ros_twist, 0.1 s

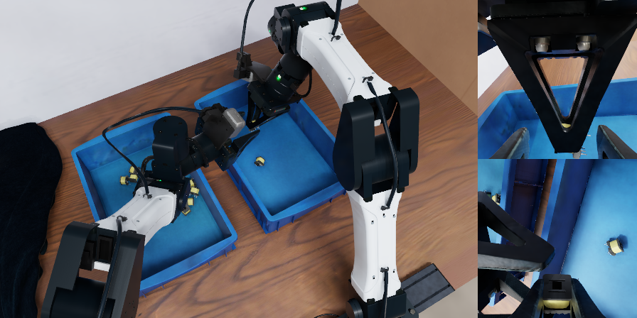R 417 -246 175, 8 49 -87, 23 -86 -46, 14. L 416 -227 175, 18 -98 -11, -97 -15 -20, 45. Camera -16 12 834, 47 -24 -85, -46 -89 0

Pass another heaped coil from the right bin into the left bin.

right_twist: {linear: {x: 0.002, y: 0.001, z: 0.003}, angular: {x: 0.00, y: 0.00, z: 0.00}}
right_gripper: {position: 0.009}
left_twist: {linear: {x: 0.000, y: 0.000, z: 0.000}, angular: {x: 0.04, y: 0.01, z: 0.02}}
left_gripper: {position: 0.046}
